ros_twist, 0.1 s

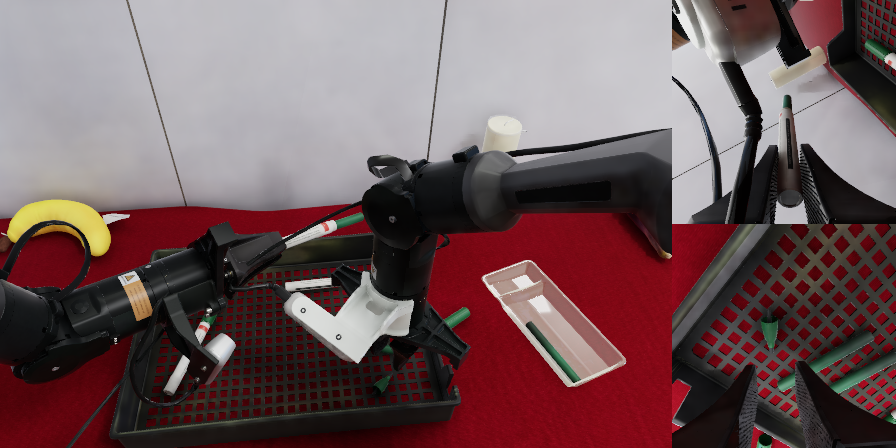R 308 -66 60, 0 3 -100, 72 70 2, 23. L 374 58 172, 53 -83 -15, 28 35 -89, 13. Camera -16 6 570, 73 -4 -69, -8 -100 -3

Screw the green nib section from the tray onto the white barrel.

right_twist: {linear: {x: -0.003, y: -0.003, z: -0.029}, angular: {x: -0.05, y: 0.01, z: 0.00}}
right_gripper: {position: 0.024}
left_twist: {linear: {x: 0.000, y: 0.000, z: 0.000}, angular: {x: 0.00, y: 0.00, z: 0.00}}
left_gripper: {position: 0.000}
